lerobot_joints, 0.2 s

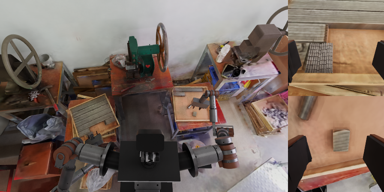R joints -73 62 102 -84 26 107 13, 496 -488 108, -1 1 -100, -24 -97 0, 53. L joints -36 -83 120 -115 84 62 -105, 229 490 83, 73 38 -56, 47 -88 2, 72. Camera -127 24 1508, 47 0 -88, 1 -100 0
{"right_j1.pos": -73.3, "right_j2.pos": 61.5, "right_j3.pos": 101.7, "right_j4.pos": -83.7, "right_j5.pos": 25.9, "right_j6.pos": 106.7, "right_j7.pos": 12.7, "right_grip.pos": 73, "left_j1.pos": -36.0, "left_j2.pos": -82.7, "left_j3.pos": 120.3, "left_j4.pos": -115.5, "left_j5.pos": 83.8, "left_j6.pos": 62.2, "left_j7.pos": -105.0, "left_grip.pos": 99}

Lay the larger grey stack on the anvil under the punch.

{"right_j1.pos": -73.3, "right_j2.pos": 61.7, "right_j3.pos": 101.6, "right_j4.pos": -83.1, "right_j5.pos": 25.6, "right_j6.pos": 106.3, "right_j7.pos": 12.9, "right_grip.pos": 72, "left_j1.pos": -32.9, "left_j2.pos": -81.5, "left_j3.pos": 118.4, "left_j4.pos": -115.5, "left_j5.pos": 85.7, "left_j6.pos": 61.7, "left_j7.pos": -107.8, "left_grip.pos": 100}
